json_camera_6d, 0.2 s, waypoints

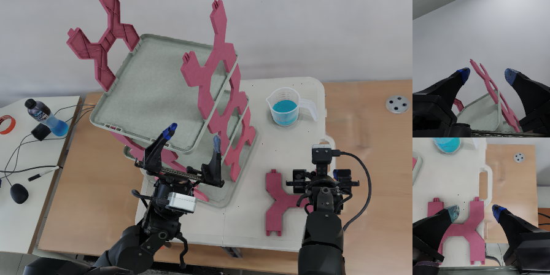R 296 92 958, 23 -22 95, 97 -3 -25, 65. L -18 -8 632, 34 -87 -35, 93 26 26, 72. Camera 993, -23 -46 -86
{"right": {"position": [0.296, 0.092, 0.958], "rotation": [-0.083, -0.975, -0.208, 0.969, -0.030, -0.246], "gripper": 0.065}, "left": {"position": [-0.018, -0.008, 0.632], "rotation": [0.132, 0.413, -0.901, 0.930, 0.263, 0.257], "gripper": 0.072}}

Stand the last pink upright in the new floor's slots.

{"right": {"position": [0.298, 0.108, 0.983], "rotation": [-0.085, -0.977, -0.197, 0.970, -0.036, -0.241], "gripper": 0.066}, "left": {"position": [-0.018, -0.008, 0.632], "rotation": [0.132, 0.414, -0.901, 0.930, 0.262, 0.257], "gripper": 0.072}}
